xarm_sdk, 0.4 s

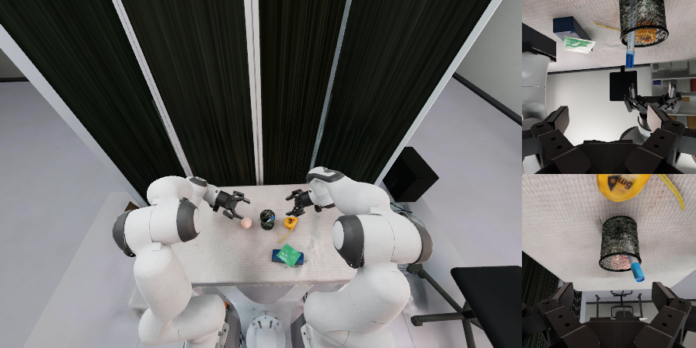R 517 -113 174, 2 77 -64, -100 3 1, 85. L 468 102 217, -27 -91 -31, 96 -29 0, 85. Camera -61 -12 1119, 65 4 -76, 3 -100 -2
right.set_servo_cartesian([517.1, -112.5, 173.8, 179.3, 50.0, -92.4])
right.set_gripper_position(848)
left.set_servo_cartesian([467.8, 102.4, 216.9, 179.9, 71.8, 73.1])
left.set_gripper_position(848)

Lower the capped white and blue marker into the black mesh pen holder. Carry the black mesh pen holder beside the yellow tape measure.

right.set_servo_cartesian([521.2, -112.2, 172.7, 179.5, 50.2, -92.2])
right.set_gripper_position(850)
left.set_servo_cartesian([467.8, 102.2, 216.9, 179.8, 71.8, 73.1])
left.set_gripper_position(850)
